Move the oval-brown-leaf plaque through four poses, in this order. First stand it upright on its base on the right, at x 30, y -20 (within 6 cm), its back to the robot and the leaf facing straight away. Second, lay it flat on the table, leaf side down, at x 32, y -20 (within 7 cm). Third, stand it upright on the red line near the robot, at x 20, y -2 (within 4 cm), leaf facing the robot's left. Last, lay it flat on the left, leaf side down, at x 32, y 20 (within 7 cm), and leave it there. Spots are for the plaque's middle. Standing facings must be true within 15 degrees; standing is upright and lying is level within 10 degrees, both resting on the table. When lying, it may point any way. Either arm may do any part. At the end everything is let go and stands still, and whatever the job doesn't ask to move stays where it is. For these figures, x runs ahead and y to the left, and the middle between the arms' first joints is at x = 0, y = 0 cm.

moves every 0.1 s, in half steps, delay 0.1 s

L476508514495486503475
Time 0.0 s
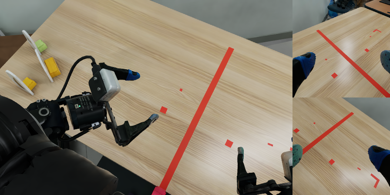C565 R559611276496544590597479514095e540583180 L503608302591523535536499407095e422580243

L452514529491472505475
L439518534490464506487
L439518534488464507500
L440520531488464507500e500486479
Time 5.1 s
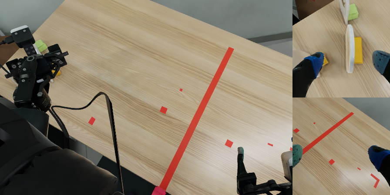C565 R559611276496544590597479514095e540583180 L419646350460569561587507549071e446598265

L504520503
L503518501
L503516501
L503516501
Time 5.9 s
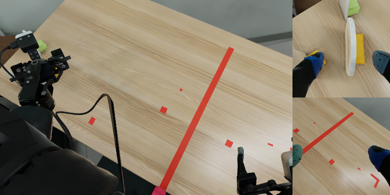C565 R559611276496544590597479514095e540583180 L419651350461569561587507549071e447598267

hold
L503500501500502500460
L503500501500502500460
L500500500500500500460
L499502498500500500462
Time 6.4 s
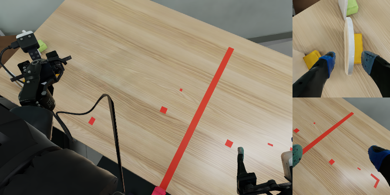C565 R559611276496544590597479514095e540583180 L420651350461569561587507548026e447598267

L500500500500500500475
L500500500500500500493
L500500500500500500495
L499502498500500500495
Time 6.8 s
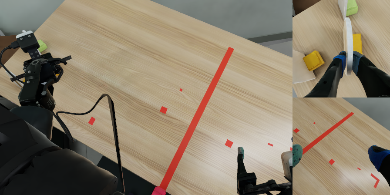C565 R559611276496544590597479514095e539583180 L420651350461569561588506548006e446598265

L499500498500500500495
R501510497501504502500 L517476493500512500495
R502518495499506503500 L533452486500526500495
R504522491497508504500e507490492 L535450485501526502495
R502524492499508503500e509488491 L546472479501526502495
R501528490497508504500 L562490472500532500495
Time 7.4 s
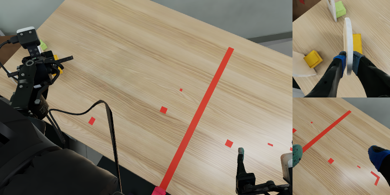C565 R560613275500544590597480510095e539582180 L426644348471569567594507535006e443598260

R500524491497506504500 L555502471497526499495
R500522491499508503500 L553502472500524500495
R501526490499510503500 L562500472500530500495
R501524490498508505500 L555504471498526501495
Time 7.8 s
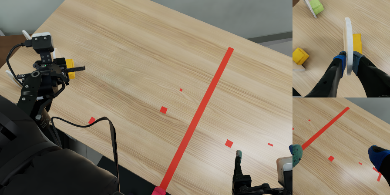C565 R560618274505544590598482504095e538582179 L440644342487569571599506512006e442597252

R502524492498508505500 L552500473501524502495
R502526492499508503500 L561498470501530502495
R501524493499506503500 L555500471500526500495
R502522492497508504500 L553500472500526500495
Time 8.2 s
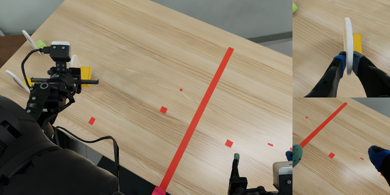C565 R560621273507544589599484500095e536582179 L450644337499569572600506496006e441596248

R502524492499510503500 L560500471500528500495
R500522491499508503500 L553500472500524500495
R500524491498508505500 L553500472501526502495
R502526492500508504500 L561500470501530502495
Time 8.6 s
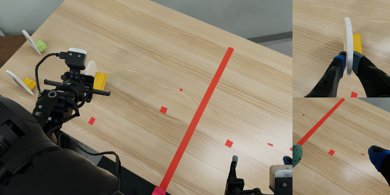C565 R561625271511544589599485495095e534583180 L461643332512569571597505478006e440595245

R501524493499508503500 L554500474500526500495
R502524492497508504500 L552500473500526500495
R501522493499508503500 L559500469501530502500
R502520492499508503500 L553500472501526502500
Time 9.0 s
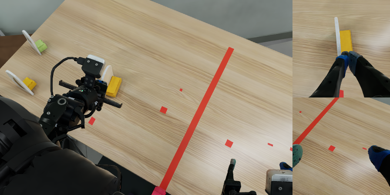C565 R561630270515545588599488490095e532584180 L473644327526569568591505460000e439594243

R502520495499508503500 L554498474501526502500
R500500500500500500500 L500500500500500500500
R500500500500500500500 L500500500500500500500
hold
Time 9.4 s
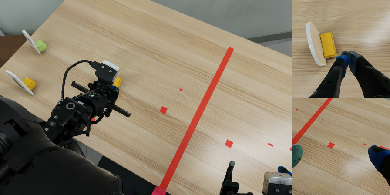C565 R561632269517546587598489486095e530584181 L480643324533569565587505450000e438593243

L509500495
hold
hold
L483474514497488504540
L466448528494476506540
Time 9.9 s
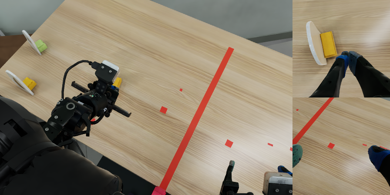C565 R561632269517546587598489487095e531584181 L479643323530571563587506451011e438594244

L454456549497470502540
L451480555497472502539
L458498540495480503526
L482520529500492500511
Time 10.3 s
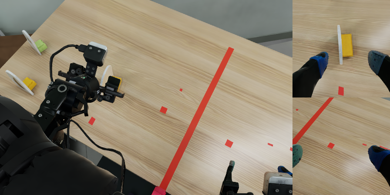C565 R561632269517546587598489486095e531584181 L470638332517574565594507467068e440595248

L496540521
L498536513
L502530508
L503528505
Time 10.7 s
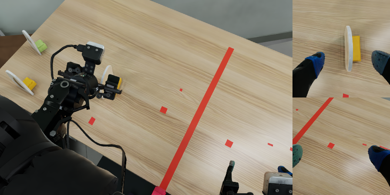C565 R561632269517546587598489486095e531584181 L469644335517574566595506469069e441596251

L502528503
L502522503
L502516503
L504514503
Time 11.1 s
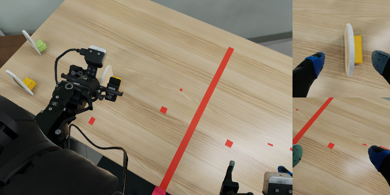C565 R561632269517546587598489486095e530584181 L469648335517574565595506469069e442597252

L504514503
L502514503
L501514502
L501508502
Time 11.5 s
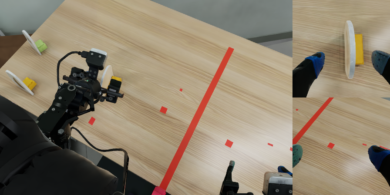C565 R561632269517546587598489486095e530584181 L470651335517574565595506469069e443597252

L504502503
L504500503
hold
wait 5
L500500500500500500460
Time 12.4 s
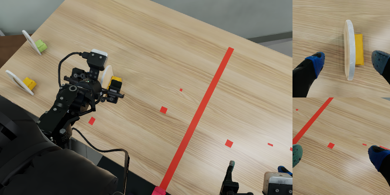C565 R561632269517546587598489486095e530584181 L470652336517574565595506469069e443598253

L500500500500500500460
L500500500500500500460
L500498500500500500464
L500500500500500500477
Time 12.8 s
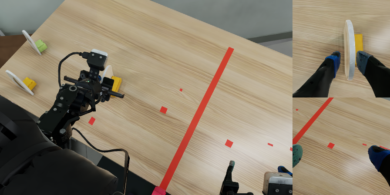C565 R561632269517546587598489486095e530584181 L470652336517574565595506469015e443598253

L500500500500500500494
L500500500500500500495
L500500500500500500495
hold
R501508497500502500500 L516476491500510500495
R500514496499504503500 L531450482500520500495
R500516496499504503500 L531448482501522502495
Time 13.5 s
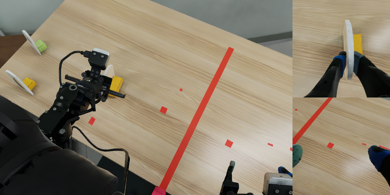C565 R561633268518546587598489485095e530584181 L472649335520574564593506464006e443597252

R500516496501506502500 L541474475501524502495
R500518496501506502500 L556494464500528500495
R498516497 L548502466497524499495
R501514497499504503500 L549502468498524501495
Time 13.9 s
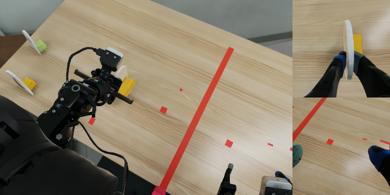C565 R561637267521546586598491481095e529585182 L483644329532574559585506447006e440596251

R502516495499506503500 L556500464500528500495
R500514496 L549500468500524500495
R498516497499504503500 L546500472500524500495
R501518497501506502500 L558500468500528500495
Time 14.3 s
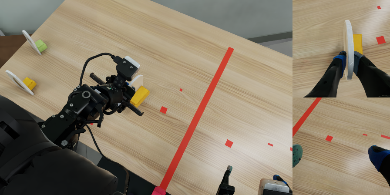C565 R562639266523547585597492477095e528586183 L493645322542575552574506433006e441596252

R499516498 L550498474502524499495
R500516496499504503500 L552496473502524499495
R500516496499506503500 L558498468500526500495
R501514497 L552498473500522500495
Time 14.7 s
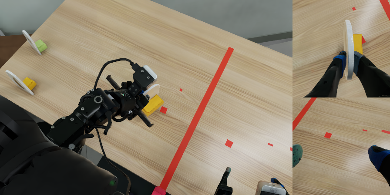C565 R562642265526547584596494474095e527587184 L503644317550574545562506422006e441597253

R499514498501504502500 L552498473500524500495
R501516497501506502500 L558500468500528500495
R498516497499506503500 L551500472500524500495
R500516496499504503500 L551500472500522500495
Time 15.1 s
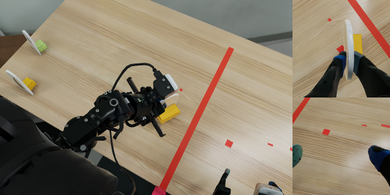C565 R562646264529547583595495470095e526588185 L514644310557574535547506412006e444598256

R501516497501504502500 L556500469500526500495
R501516497499504503500 L550500470499524498495
R499516498499506503500 L549500473500524500495
R500516496501506502500 L558502468501528502495
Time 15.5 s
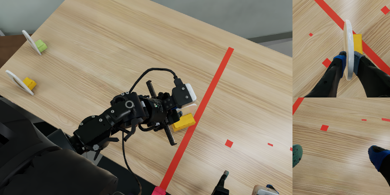C565 R562649262531548582594496466095e525589186 L526644303563574523528506404006e449600260

R498514497 L552498473500522500495
R500516496499504503500 L549500473500522500495
R501516497499506503500 L555502467500528500495
R501514497499506503500 L550500470500524500495
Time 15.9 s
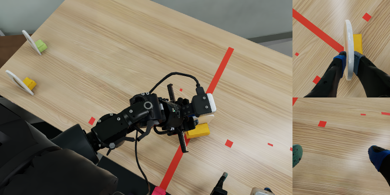C565 R562652261533549581593497464095e524589187 L535644298566574513513506401006e454601263

R501514497501506502500 L550502474500522500495
R501516497502506503500 L558502468500526500495
R501516497 L551500472500524500495e529494543
R500508500 L550500474500524500495e530490550
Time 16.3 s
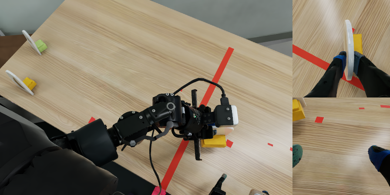C565 R562655260535549580592499460095e524590189 L546644291568574501495506400006e462601267

L552504473501528502495
Re513498495 L547500474500522500495
R499498503e513498495 L552498471499522498495
L552502471500524500495e549478539
